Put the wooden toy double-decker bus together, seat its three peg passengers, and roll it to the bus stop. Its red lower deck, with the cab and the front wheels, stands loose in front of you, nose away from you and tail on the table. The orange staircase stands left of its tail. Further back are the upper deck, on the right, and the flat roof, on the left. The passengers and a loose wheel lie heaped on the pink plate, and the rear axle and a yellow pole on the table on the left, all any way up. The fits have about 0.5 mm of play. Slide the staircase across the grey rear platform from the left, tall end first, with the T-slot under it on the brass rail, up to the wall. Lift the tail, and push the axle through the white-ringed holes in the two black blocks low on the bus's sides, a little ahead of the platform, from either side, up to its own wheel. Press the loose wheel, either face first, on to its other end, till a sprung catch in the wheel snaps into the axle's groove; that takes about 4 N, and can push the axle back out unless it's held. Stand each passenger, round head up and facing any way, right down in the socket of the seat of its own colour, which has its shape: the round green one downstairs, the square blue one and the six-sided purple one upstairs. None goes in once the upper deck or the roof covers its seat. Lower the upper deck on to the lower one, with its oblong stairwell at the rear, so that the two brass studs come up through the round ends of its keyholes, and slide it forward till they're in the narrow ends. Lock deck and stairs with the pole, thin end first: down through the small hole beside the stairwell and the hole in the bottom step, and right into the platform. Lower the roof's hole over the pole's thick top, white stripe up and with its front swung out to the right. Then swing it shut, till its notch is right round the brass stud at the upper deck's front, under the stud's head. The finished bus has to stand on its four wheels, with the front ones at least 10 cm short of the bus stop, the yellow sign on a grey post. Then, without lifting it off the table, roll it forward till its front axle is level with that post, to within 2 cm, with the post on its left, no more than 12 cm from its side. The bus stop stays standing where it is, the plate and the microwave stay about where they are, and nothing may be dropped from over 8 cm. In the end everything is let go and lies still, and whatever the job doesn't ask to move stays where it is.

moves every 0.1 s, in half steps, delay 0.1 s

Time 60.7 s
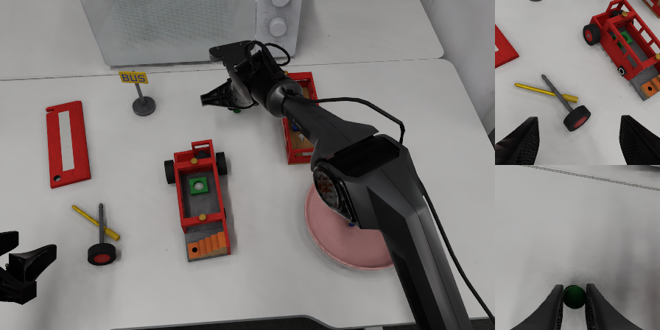C557 R497661397487584553597499525016 L431628302535567566593486465059

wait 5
R502480498
R500458498
R502430496
R500402498
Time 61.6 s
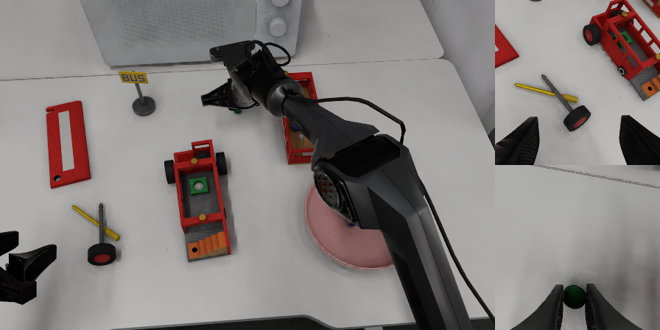C557 R499661396489586550597498524016 L431628302535567566593486465059

R485374485502498506500
R469358467502498510500
R458376448499498512500
R451400436497498514500
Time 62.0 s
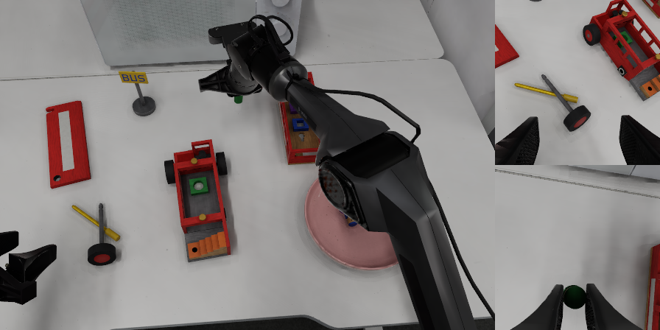C557 R498647393488587549597500523016 L431628302535567566593486465059

R451420432497498514500
R457438426495500514500
R461444422493500512500
R461444422493500514500
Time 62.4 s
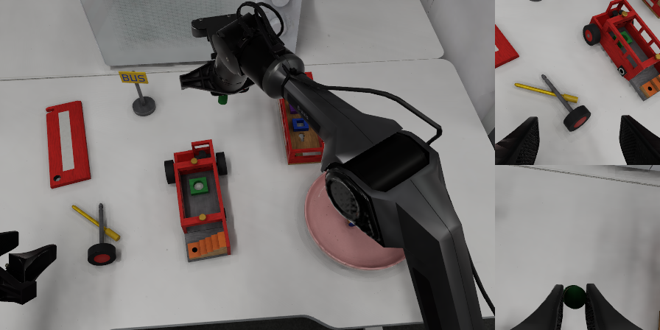C557 R491638382484587546597506524016 L431628302535567566593486465059

R464444420495500514500
R468446418493500514500
R470450419495500514500
R472456417495500514500
